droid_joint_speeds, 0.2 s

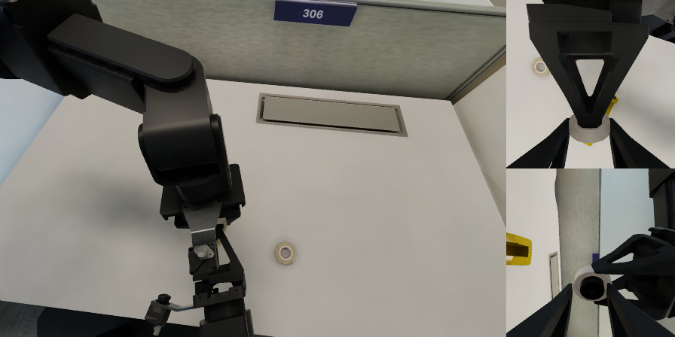R joints -29 14 47 -89 60 10 -29, 426 110 198, 24 97 0, 0 0 100, 35. L joints 75 -37 -82 85 75 -56 -70, 431 129 213, -6 -27 -96, -97 24 0, 39. Camera 452 38 549, 20 40 -89, 91 -41 2

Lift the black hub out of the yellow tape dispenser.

[-0.02, 0.01, 0.00, 0.02, -0.02, 0.00, -0.05, 0.69, 0.00, 0.00, 0.00, 0.00, 0.00, 0.00, 0.00, 0.67]
